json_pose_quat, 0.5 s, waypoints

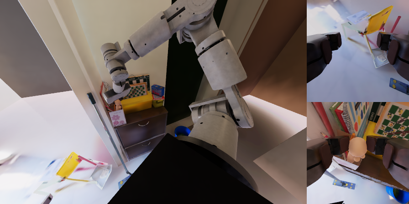R 667 -287 255, 71 -18 -68, -15 -98 9, 33. L 667 430 -233, 74 0 -67, 2 -100 2, 102. Base. Head -50 36. Camera 33 -46 670, 54 -61 -58, -75 -66 -1
{"right": {"position": [0.667, -0.287, 0.255], "rotation": [0.074, 0.916, -0.052, 0.390], "gripper": 0.033}, "left": {"position": [0.667, 0.430, -0.233], "rotation": [0.005, 0.915, 0.015, 0.404], "gripper": 0.102}, "base": [0.000, 0.000, 0.000], "head": [-0.872, 0.628]}

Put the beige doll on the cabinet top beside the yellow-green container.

{"right": {"position": [0.663, -0.289, 0.430], "rotation": [0.078, 0.916, -0.051, 0.391]}, "left": {"position": [0.667, 0.430, -0.232], "rotation": [0.005, 0.915, 0.014, 0.404]}}
